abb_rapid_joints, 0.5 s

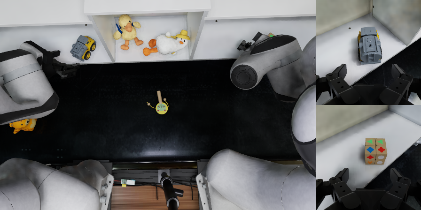R joints -34 4 18 -149 -132 154 106, 464 -396 141, 56 -47 -68, -64 -77 1, 78. L joints -20 -5 37 -157 -96 151 95, 435 316 154, 58 -37 -73, -55 -83 -1, 85. Camera 80 -19 931, 22 1 -97, -1 -100 -1
T_ROB_R: MoveAbsJ [-34.0,4.4,18.1,-149.5,-132.4,154.2,105.8], vmax, fine, tool0;
T_ROB_R: g_MoveTo 78.0;
T_ROB_L: MoveAbsJ [-20.3,-4.7,36.9,-156.6,-96.0,150.8,94.5], vmax, fine, tool0;
T_ROB_L: g_MoveTo 84.9;

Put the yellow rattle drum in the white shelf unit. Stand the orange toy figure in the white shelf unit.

T_ROB_R: MoveAbsJ [-25.2,-2.9,25.3,-160.8,-137.1,156.8,114.1], vmax, fine, tool0;
T_ROB_R: g_MoveTo 45.9;
T_ROB_L: MoveAbsJ [-7.4,-14.4,29.4,-162.2,-33.9,152.9,57.0], vmax, fine, tool0;
